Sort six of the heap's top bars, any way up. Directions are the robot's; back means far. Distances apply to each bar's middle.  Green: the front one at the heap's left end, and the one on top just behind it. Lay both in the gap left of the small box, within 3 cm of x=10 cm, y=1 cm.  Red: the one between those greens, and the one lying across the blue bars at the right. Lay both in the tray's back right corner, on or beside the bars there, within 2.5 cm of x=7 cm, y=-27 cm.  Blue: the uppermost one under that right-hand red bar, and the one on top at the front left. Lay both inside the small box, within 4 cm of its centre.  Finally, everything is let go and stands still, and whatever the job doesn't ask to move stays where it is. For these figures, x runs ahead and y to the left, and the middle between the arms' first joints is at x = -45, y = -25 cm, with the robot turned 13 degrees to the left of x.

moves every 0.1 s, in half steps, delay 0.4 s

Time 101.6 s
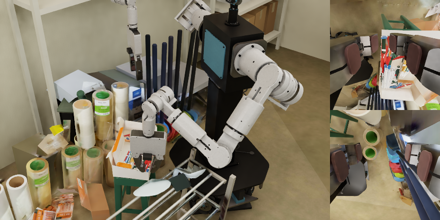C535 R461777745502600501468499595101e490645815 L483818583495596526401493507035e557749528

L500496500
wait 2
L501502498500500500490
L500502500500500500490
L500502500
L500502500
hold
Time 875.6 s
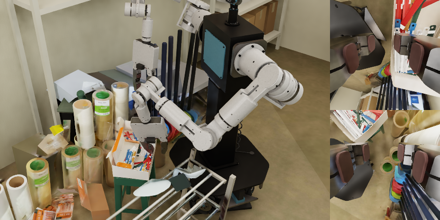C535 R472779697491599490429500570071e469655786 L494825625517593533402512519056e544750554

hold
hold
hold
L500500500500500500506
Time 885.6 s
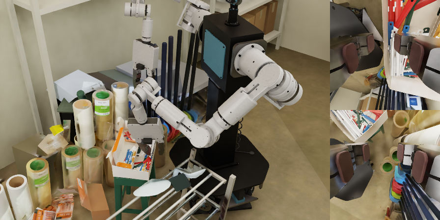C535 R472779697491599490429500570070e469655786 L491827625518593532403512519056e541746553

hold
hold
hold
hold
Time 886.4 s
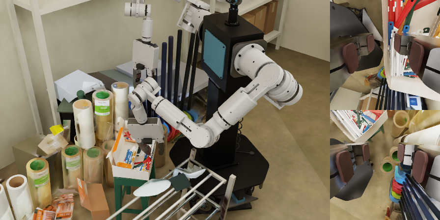C535 R472779697491599490429500570071e469655786 L491827625518593532403512519056e541746553

hold
hold
hold
hold
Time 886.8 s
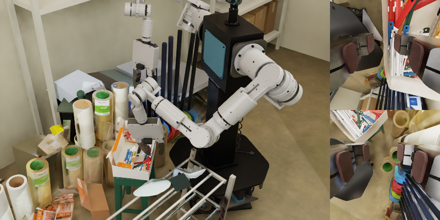C535 R472779697491599490429500570070e469655786 L491827625518593532403512519056e541746553

L499494497
L499490496
L508492490
L519496483
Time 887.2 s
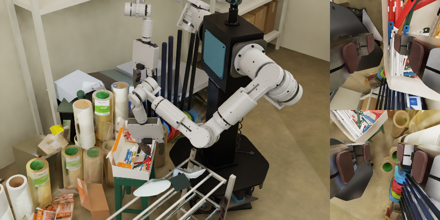C535 R472779697491599490429500570070e469655786 L491827625518593532403512519056e541745553

L520502482
L517506483
L510504489
L503502497
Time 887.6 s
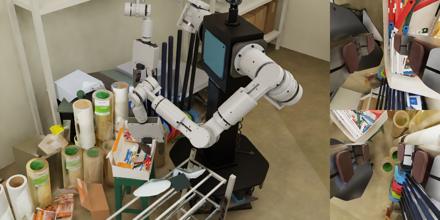C535 R472779697491599490429500570071e469655786 L491826624518593532403512519056e542745552

hold
hold
hold
hold
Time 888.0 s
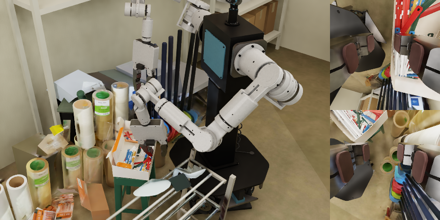C535 R472779697491599490429500570070e469655786 L494826621518593532403512519056e544748549

hold
L500502500
L501504498
L501504498
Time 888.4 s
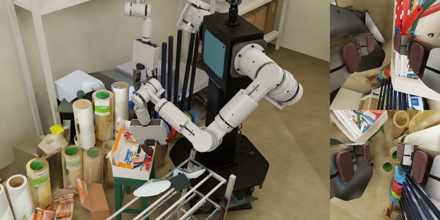C535 R472779697491599490429500570070e469655786 L494826621518593532403512519056e544748549

L500504500
L500504500
L502504501
hold
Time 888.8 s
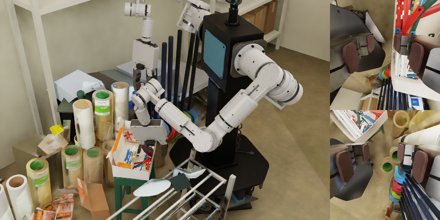C535 R472779697491599490429500570071e469655786 L494827621518593532403512519056e544748549

L500504500
hold
L500504500
L500504500
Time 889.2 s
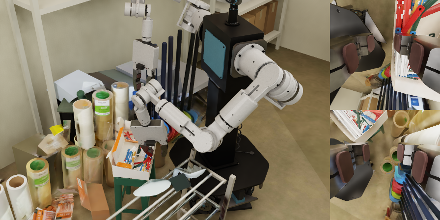C535 R472779697491599490429500570070e469655786 L495827621518593532403512519056e544748549

L500504500
L500500500
L500500500
L500500500
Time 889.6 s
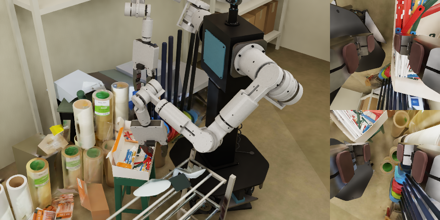C535 R472779697491599490429500570070e469655786 L494827621518593532403512519056e545748549

hold
hold
L498500499
L494500500
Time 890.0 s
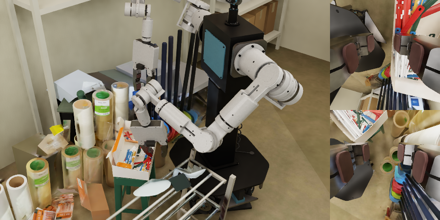C535 R472779697491599490429500570071e469655786 L494828621518593532403512519056e545748549

L494500500
L496500501
L496498501
L494498500
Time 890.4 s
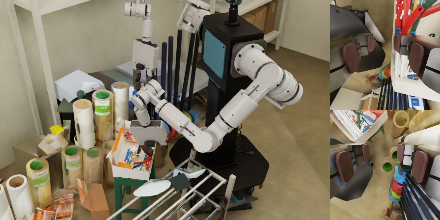C535 R472779697491599490429500570070e469655786 L494828621518593532403512520055e545748549

L496500501
L496500501
L496500501
L496500501
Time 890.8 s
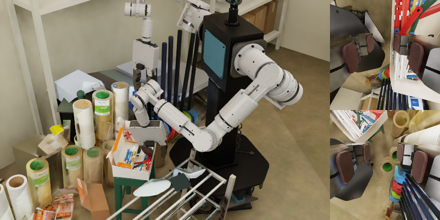C535 R472779697491599490429500570070e469655786 L494828621518593532403512519055e544748550

L496500501
L496500501
L496500501
L495500502
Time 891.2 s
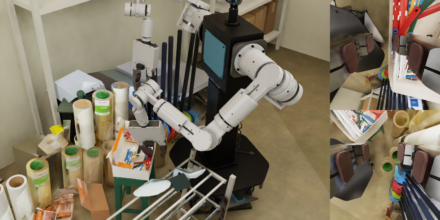C535 R472779697491599490429500570071e469655786 L493828621518593532403512519055e543747550

L496498501
hold
hold
hold
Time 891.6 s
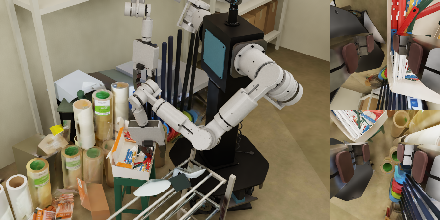C535 R472779697491599490429500570070e469655786 L492828621518593532403512519055e543746551

hold
hold
hold
hold
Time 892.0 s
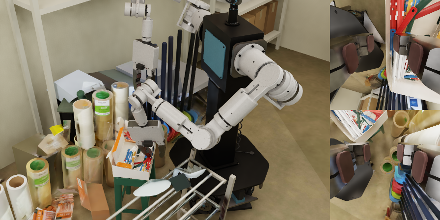C535 R472779697491599490429500570070e469655786 L491828621518593532403512519055e543746551

hold
hold
hold
hold
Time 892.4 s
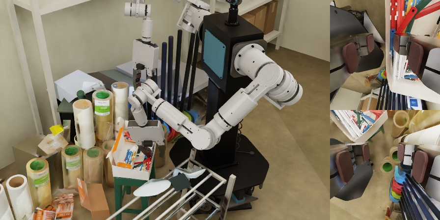C535 R472779697491599490429500570071e469655786 L491828621518593532403512519056e543746551

hold
hold
hold
hold
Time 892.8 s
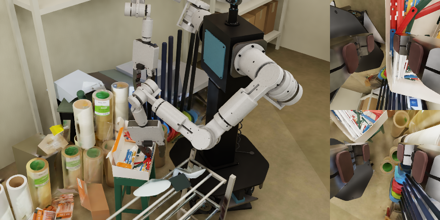C535 R472779697491599490429500570070e469655786 L491828621518593532403512519056e543746551

hold
hold
hold
hold
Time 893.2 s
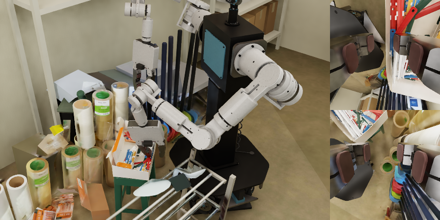C535 R472779697491599490429500570070e469655786 L491828621518593532403512519056e543746551

hold
hold
hold
hold
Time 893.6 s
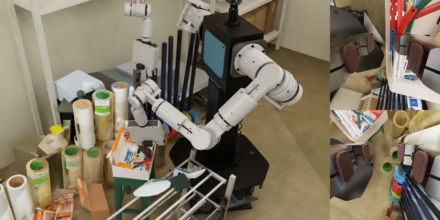C535 R472779697491599490429500570071e469655786 L491828621518593532403512519056e543746551

hold
hold
hold
hold
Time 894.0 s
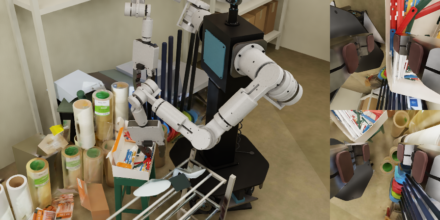C535 R472779697491599490429500570070e469655786 L491828621518593532403512519056e543746551

hold
hold
hold
hold
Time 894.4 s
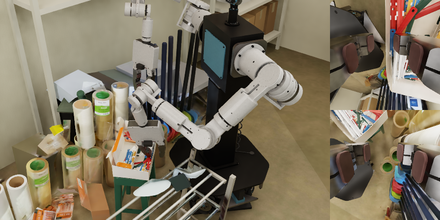C535 R472779697491599490429500570070e469655786 L491828621518593532403512519056e543746551

hold
hold
hold
hold
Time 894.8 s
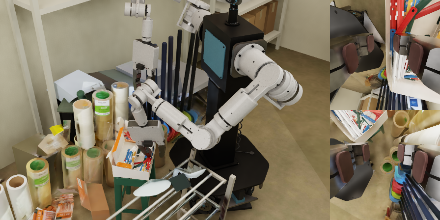C535 R472779697491599490429500570071e469655786 L491828621518593532403512519056e543746551

hold
hold
hold
hold
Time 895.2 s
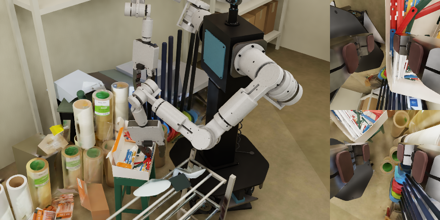C535 R472779697491599490429500570070e469655786 L491828621518593532403512519056e543746551

hold
hold
hold
hold
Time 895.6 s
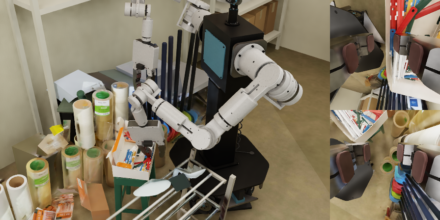C535 R472779697491599490429500570070e469655786 L491828621518593532403512519056e543746551

hold
hold
hold
hold
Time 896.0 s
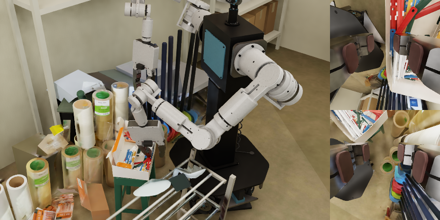C535 R472779697491599490429500570071e469655786 L491828621518593532403512519056e543746551

hold
hold
hold
hold
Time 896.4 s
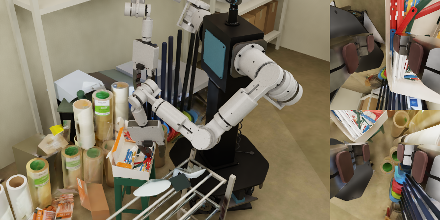C535 R472779697491599490429500570070e469655786 L491828621518593532403512519056e543746551

hold
hold
hold
hold
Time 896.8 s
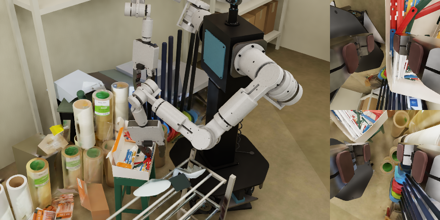C535 R472779697491599490429500570070e469655786 L491828621518593532403512519056e543746551

hold
hold
hold
hold
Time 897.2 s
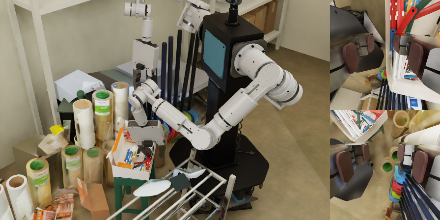C535 R472779697491599490429500570071e469655786 L491828621518593532403512519056e543746551

hold
hold
hold
L502494501
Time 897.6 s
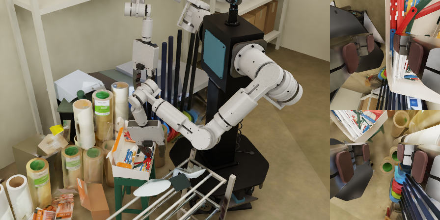C535 R472779697491599490429500570070e469655786 L491828621518593532403512519056e543746551

L502488501
L510490508
L517492517
L518498526
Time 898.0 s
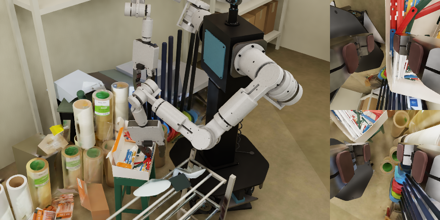C535 R472779697491599490429500570070e469655786 L491828621518593532403512519056e543746551

L518506532
L511504521
L504502506
hold
